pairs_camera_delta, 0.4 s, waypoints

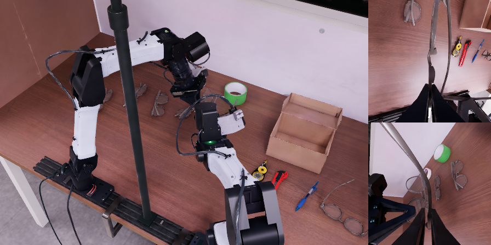R 87 -14 1119, 14 -37 92, 37 88 30, 10. L 42 -56 1166, 39 72 57, 85 -5 -52, 4. Camera 1021, 0 -70 -72

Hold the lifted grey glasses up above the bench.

R: position x=-3 y=+1 z=+0 rotation rx=-0.2 ry=-0.4 rz=+1.7 grip=+14 | L: position x=+1 y=+4 z=+0 rotation rx=-1.0 ry=-4.7 rz=-1.9 grip=-4
